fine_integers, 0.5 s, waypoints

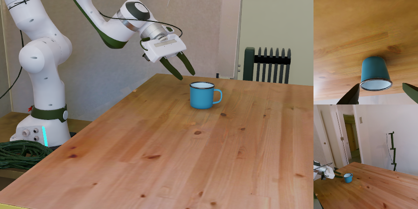R 472 124 107, 69 -26 -67, 35 94 0, 84. Camera 726 -1321 466, -23 92 -31, 97 24 0
47212,12448,10653,4102,22813,-1803,8382

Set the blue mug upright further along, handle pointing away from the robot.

46988,12493,10945,4029,22756,-1800,8440
